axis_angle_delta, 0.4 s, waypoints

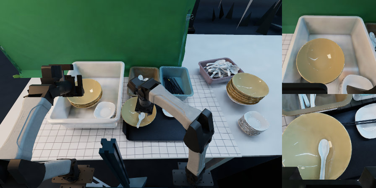R 275 -50 162, 33 -5 -94, -21 -98 -2, 38. L 335 305 263, 77 0 -64, 2 -100 2, 74. Camera -129 -35 832, 63 0 -78, 2 -100 1

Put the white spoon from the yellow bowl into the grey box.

right position: -1.5 1.6 -1.6; rotation: -0.21 0.94 -0.27 5.8; gripper: 3.8
